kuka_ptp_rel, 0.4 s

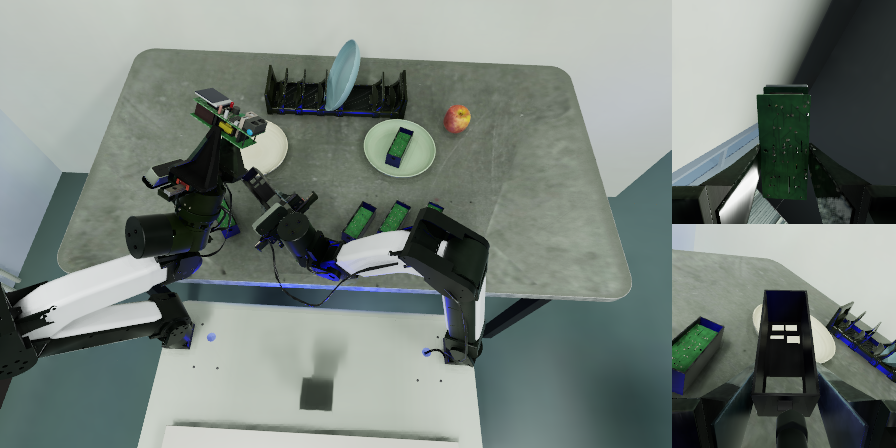R joints 69 108 53 37 33 -13, 275 122 133, 79 54 -28, 61 -70 37, 40. L joints -52 49 28 74 -8 -68, 173 133 481, 49 -38 79, -72 33 61, 35. Camera -187 -29 920, 47 1 -89, 5 -100 2

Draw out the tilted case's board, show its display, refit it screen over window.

R: PTP_REL {A1 1.80, A2 5.27, A3 7.68, A4 -12.88, A5 0.86, A6 19.74}
R: GRIP(0.0)
L: PTP_REL {A1 0.50, A2 -4.08, A3 -0.30, A4 6.38, A5 3.92, A6 0.15}
L: GRIP(0.0)
